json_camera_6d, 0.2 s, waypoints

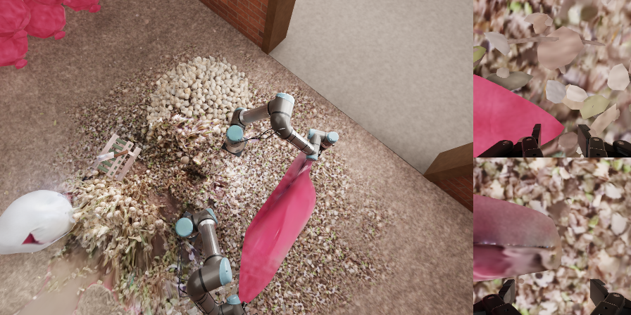R 640 -57 1900, 0 26 97, 44 -87 23, 88. L 29 1048 1670, 0 26 97, -46 86 -23, 47. Camera 1927, 0 -25 -97
{"right": {"position": [0.640, -0.057, 1.900], "rotation": [-0.899, -0.425, 0.110, 0.439, -0.868, 0.232], "gripper": 0.088}, "left": {"position": [0.029, 1.048, 1.670], "rotation": [0.887, 0.445, -0.121, -0.461, 0.857, -0.231], "gripper": 0.047}}

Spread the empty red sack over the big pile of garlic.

{"right": {"position": [0.640, -0.057, 1.900], "rotation": [-0.898, -0.426, 0.110, 0.440, -0.868, 0.232], "gripper": 0.088}, "left": {"position": [0.029, 1.049, 1.676], "rotation": [0.887, 0.447, -0.113, -0.461, 0.857, -0.230], "gripper": 0.028}}
